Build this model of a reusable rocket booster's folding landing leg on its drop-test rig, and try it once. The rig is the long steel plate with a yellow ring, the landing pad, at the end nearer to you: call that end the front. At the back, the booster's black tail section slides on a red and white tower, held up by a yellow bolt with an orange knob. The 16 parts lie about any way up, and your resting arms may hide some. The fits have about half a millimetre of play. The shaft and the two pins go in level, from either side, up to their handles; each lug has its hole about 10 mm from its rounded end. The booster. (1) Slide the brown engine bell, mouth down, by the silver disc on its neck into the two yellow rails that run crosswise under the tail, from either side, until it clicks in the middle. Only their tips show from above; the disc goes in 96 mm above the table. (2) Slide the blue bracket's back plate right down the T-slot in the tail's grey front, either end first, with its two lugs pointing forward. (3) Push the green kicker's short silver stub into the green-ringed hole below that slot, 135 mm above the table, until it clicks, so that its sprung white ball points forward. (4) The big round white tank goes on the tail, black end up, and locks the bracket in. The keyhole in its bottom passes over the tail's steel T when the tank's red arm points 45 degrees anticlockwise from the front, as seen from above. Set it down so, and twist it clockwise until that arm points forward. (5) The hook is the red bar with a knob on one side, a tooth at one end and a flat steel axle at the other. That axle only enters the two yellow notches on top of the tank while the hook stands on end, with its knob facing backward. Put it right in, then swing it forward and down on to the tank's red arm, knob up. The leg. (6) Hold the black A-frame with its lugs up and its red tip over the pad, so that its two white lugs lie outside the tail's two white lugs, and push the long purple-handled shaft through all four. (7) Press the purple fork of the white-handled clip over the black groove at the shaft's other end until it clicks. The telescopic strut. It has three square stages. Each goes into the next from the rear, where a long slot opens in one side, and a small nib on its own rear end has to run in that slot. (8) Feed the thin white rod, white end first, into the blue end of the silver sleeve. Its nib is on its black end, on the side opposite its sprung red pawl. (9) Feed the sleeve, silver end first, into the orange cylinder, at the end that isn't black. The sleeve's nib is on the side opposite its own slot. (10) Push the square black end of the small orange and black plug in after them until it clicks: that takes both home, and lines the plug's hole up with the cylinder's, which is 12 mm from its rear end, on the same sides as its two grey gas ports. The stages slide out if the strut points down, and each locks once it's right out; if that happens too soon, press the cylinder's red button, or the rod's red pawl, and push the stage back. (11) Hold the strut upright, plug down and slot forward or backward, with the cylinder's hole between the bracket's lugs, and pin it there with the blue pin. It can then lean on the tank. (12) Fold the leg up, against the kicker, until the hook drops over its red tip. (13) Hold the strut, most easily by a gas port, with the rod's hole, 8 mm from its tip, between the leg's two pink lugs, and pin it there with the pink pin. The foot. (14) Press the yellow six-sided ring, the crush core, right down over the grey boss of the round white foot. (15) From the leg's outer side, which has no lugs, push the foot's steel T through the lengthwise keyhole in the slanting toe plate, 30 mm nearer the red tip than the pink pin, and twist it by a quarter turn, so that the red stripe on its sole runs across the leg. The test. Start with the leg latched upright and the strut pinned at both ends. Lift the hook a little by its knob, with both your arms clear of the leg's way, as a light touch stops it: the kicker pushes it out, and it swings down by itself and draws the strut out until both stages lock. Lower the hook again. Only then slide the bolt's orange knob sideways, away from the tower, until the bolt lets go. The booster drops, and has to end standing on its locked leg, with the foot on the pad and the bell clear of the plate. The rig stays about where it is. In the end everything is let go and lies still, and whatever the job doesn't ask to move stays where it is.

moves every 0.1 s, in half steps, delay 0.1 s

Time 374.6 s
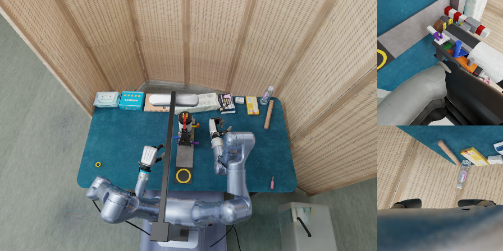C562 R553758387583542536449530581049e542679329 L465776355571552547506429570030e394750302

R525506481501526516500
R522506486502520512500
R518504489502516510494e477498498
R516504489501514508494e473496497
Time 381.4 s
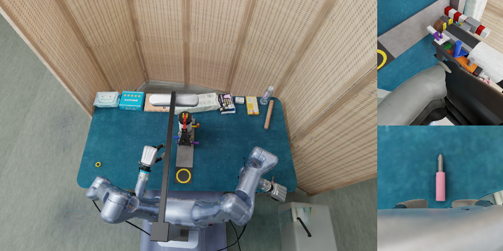C562 R627820312511591539595502470034e576714326 L465776355571552547506429570030e394750302

R501524508502502502500
R501520504
R501518504
R501516504
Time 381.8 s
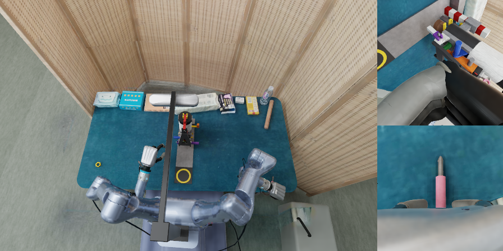C562 R627824314510591540595503469034e576717325 L465776355571552547506429570030e394750302

R500510500
R500510500
R500512502
R501512504
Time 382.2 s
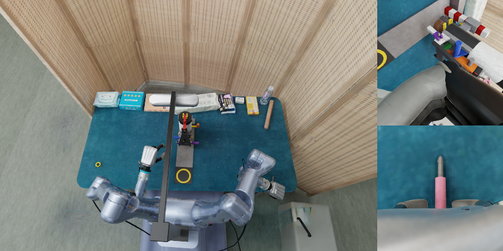C562 R627826315510591540595503469034e575719325 L465776355571552547506429570030e394750302

R500508500500500502468
R500504498500500502468
R500502498498500500490
R500502498498500500490
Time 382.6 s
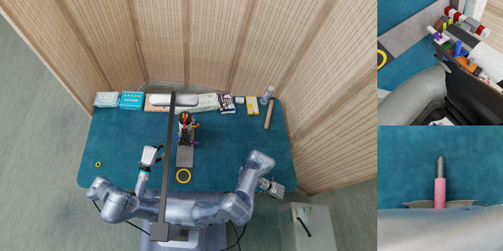C562 R627827315510591540595503469014e575720325 L465776355571552547506429570030e394750302

R498502498500500500490
hold
hold
hold
